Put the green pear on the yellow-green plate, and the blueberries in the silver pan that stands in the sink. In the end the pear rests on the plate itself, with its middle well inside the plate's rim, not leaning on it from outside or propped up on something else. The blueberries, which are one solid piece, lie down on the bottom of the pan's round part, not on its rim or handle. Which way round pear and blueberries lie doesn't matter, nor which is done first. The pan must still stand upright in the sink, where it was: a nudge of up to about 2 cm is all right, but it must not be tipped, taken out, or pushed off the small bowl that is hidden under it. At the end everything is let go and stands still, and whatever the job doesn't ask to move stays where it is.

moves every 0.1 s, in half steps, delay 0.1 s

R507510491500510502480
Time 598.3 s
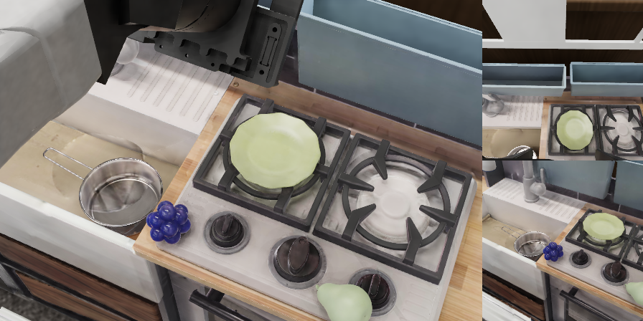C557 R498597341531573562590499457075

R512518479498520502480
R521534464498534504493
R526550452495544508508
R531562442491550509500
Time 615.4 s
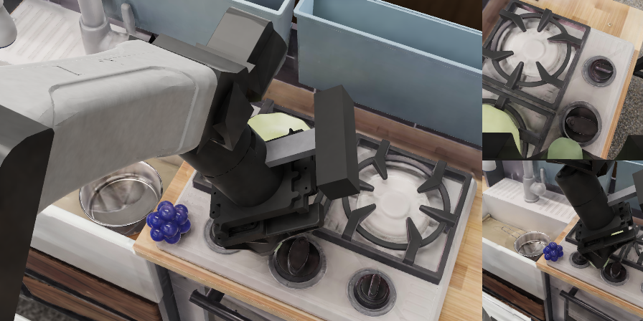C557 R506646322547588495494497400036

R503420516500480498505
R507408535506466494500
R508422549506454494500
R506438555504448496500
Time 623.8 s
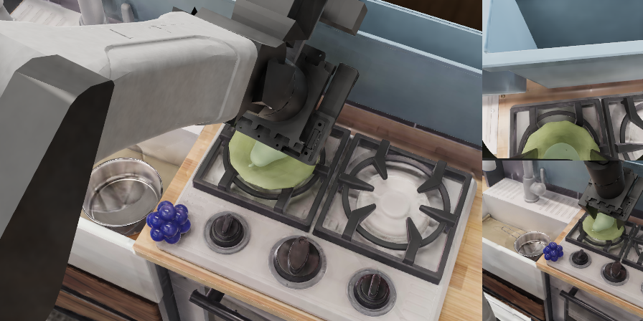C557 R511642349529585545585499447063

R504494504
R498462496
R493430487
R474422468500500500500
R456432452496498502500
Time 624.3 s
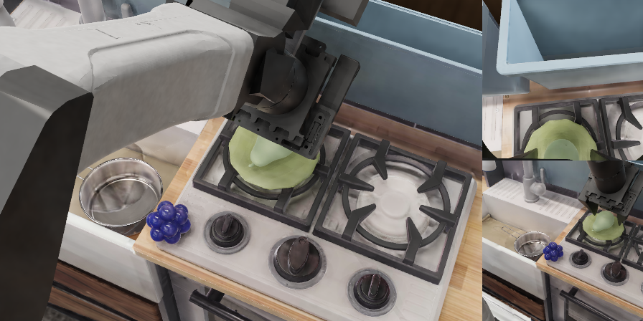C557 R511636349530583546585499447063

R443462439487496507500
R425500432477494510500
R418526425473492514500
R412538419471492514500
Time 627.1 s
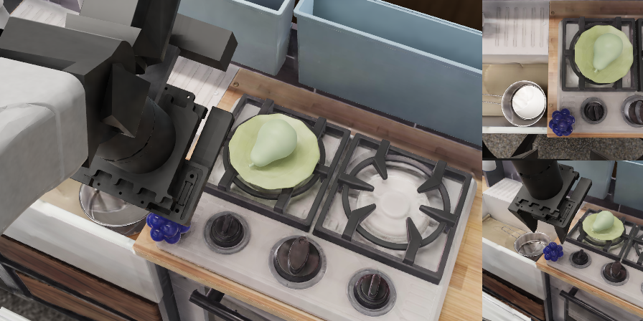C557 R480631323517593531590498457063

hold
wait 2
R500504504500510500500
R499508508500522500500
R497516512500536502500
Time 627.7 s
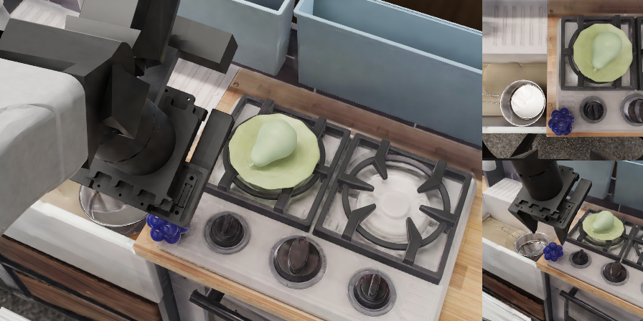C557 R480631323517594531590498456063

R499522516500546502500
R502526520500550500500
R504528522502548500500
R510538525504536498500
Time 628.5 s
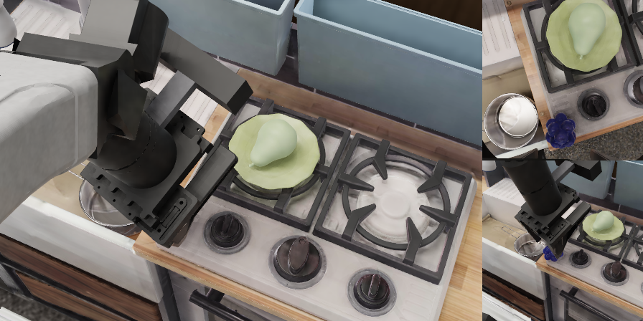C557 R479641324525595520573496432063

R512518527510504497500
R512520523506502498500
R510522521
R513522519
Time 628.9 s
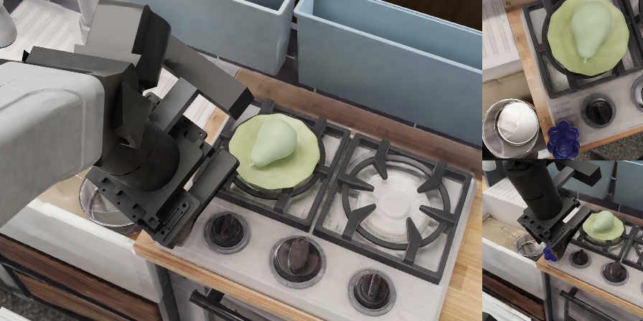C557 R479644326525594522573496431063

R511520517506502498500
R511520517506502498500
R511514515
R511508515
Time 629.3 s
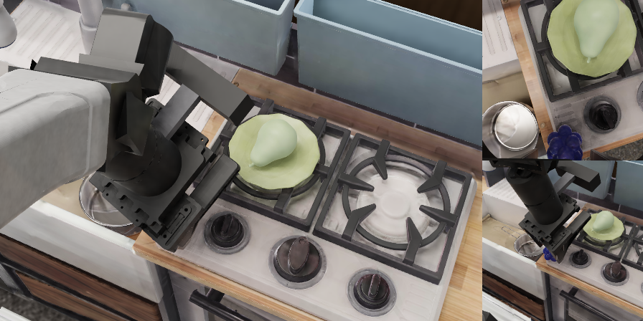C557 R480647326525594522573497431063

R511504515
R509502511
R509504509
R507502507
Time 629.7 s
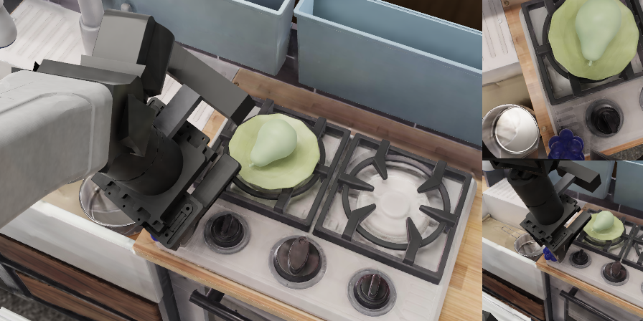C557 R480647327526594523572497431063

R506502504
hold
hold
hold
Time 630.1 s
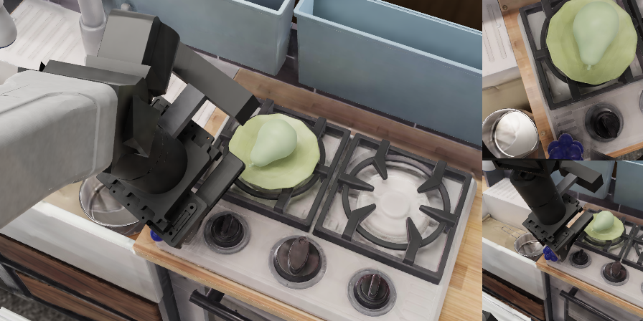C557 R481648328526593524572498430063

R498500500498500502495
R498500500500500502495
R498500500500500502489
R500496502500500500489
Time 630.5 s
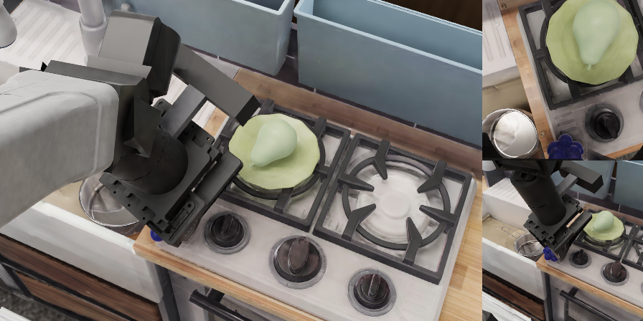C557 R481648328526594523572497430054

R498496502500500500489
R498498502500500500489
R498496502500500500489
R498496502500500500489
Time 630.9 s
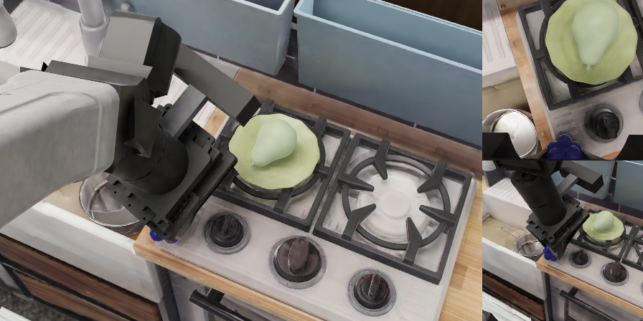C557 R481648328526594523572497430038

R498498502500500500495
R500498502500500500495
R500496502500500500495
R500498502500500500505
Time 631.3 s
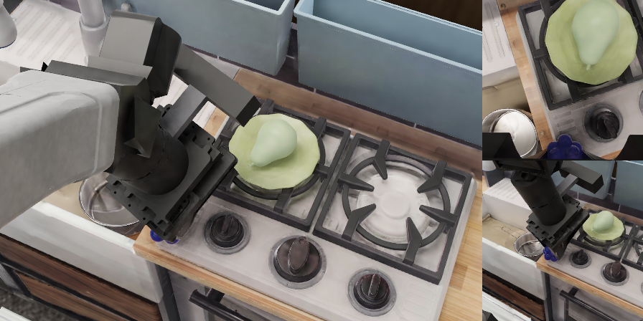C557 R481648328526594523572497430037

hold
hold
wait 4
R498468502
R496436504
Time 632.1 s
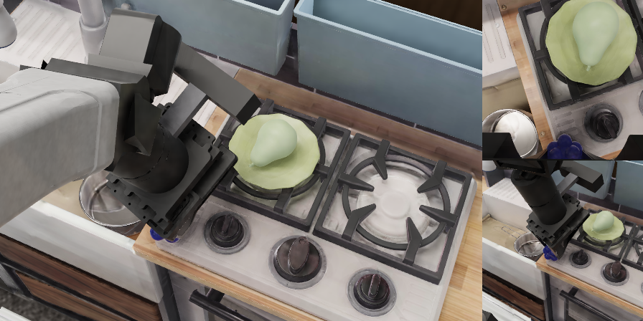C557 R481648328526594523572497430037

R478436524502488500500
R459452537502474500500
R445484538500466500500
R445506530496466502500
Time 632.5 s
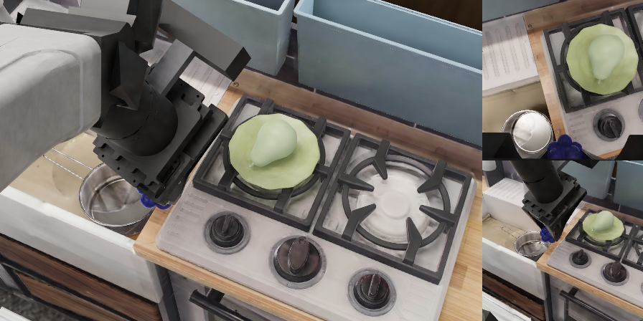C557 R478639334525593527576499435037

R456518525494472502500
R466514525498476502500
R478504524502482500500
R482500527506484500500
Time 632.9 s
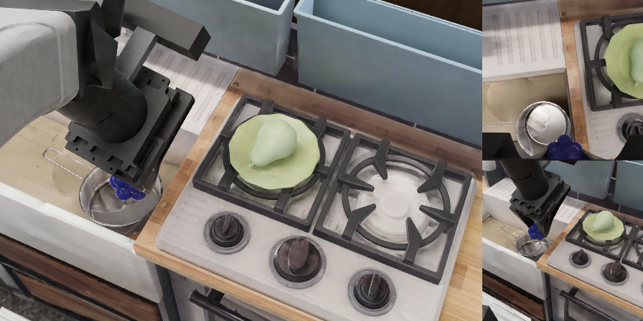C557 R472641337521594526584497446037

R482500527506486500500
R482502529506486500500
R480502528506486500500
R482500529506486500500
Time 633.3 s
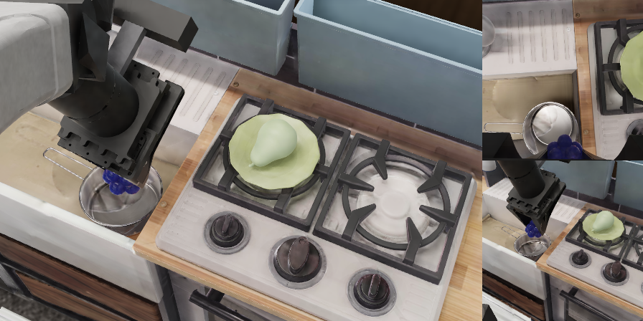C557 R469642339519594527587497451037

R482500527506486500500
R484500525506488500500
R488500519506490500500
R491500515506492500500
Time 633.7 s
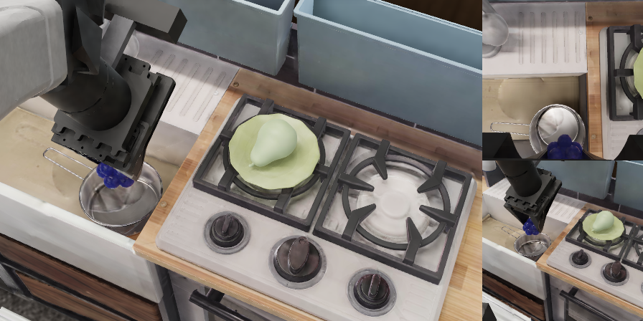C557 R468642341518594528589497454037

R493498513506494500500
R495498514504496500500
R495498512504496500500
R493498511504496500500
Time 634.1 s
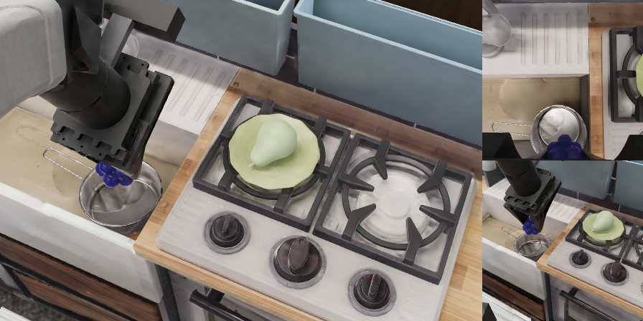C557 R467642341517594529589497455037

R493500509
R495500508
R500500504
hold
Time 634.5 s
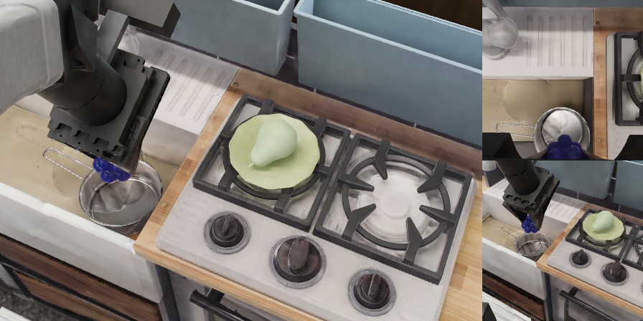C557 R467642343517594530590498457037

hold
hold
R500524498
R498548498
R498568496
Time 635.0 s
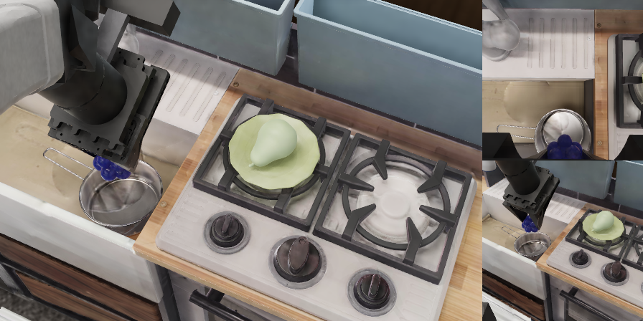C557 R467642344517593532590498457037

R499576488
R499566490
R498550496
R498540500
